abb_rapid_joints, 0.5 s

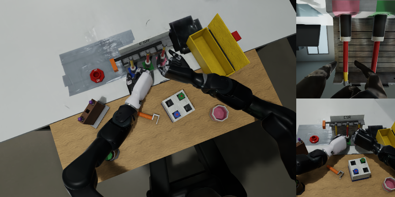R joints -44 -22 43 18 -129 2 -18, 586 -23 111, 99 9 -9, -9 100 0, 35, tips 5 94 178, 6 147 193, -8 97 125, -27 96 127, -46 99 126. L joints -63 32 -92 22 92 20 1, 574 97 42, 75 15 -64, 19 -98 0, 44, tips 37 90 158, 40 156 167, 38 104 105, 57 107 99, 74 111 95. Camera 339 122 841, 15 -5 -99, -30 -95 0
T_ROB_R: MoveAbsJ [-44.1,-22.1,42.7,18.2,-129.1,1.6,-18.0], vmax, fine, tool0;
T_ROB_R: g_MoveTo 34.5;
T_ROB_R: Set_thumb [4.6,94.3,177.7];
T_ROB_R: Set_index [5.7,147.1,192.9];
T_ROB_R: Set_middle [-7.5,96.6,125.3];
T_ROB_R: Set_ring [-27.0,96.3,126.9];
T_ROB_R: Set_little [-46.3,98.7,125.7];
T_ROB_L: MoveAbsJ [-63.0,32.3,-92.5,21.9,92.4,19.9,1.0], vmax, fine, tool0;
T_ROB_L: g_MoveTo 43.8;
T_ROB_L: Set_thumb [36.8,89.9,158.1];
T_ROB_L: Set_index [39.7,156.5,167.4];
T_ROB_L: Set_middle [38.4,103.8,105.4];
T_ROB_L: Set_ring [57.4,106.7,99.4];
T_ROB_L: Set_little [73.6,110.6,94.5];

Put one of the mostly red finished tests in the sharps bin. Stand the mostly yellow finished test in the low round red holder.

T_ROB_R: MoveAbsJ [-46.2,-20.9,42.3,22.9,-128.5,2.5,-20.3], vmax, fine, tool0;
T_ROB_R: g_MoveTo 0.0;
T_ROB_R: Set_thumb [5.1,102.8,174.0];
T_ROB_R: Set_index [6.8,133.3,189.3];
T_ROB_L: MoveAbsJ [-59.7,30.5,-83.3,27.6,97.3,14.2,5.5], vmax, fine, tool0;
T_ROB_L: g_MoveTo 0.0;
T_ROB_L: Set_thumb [36.6,99.2,156.5];
T_ROB_L: Set_index [39.2,143.8,165.1];
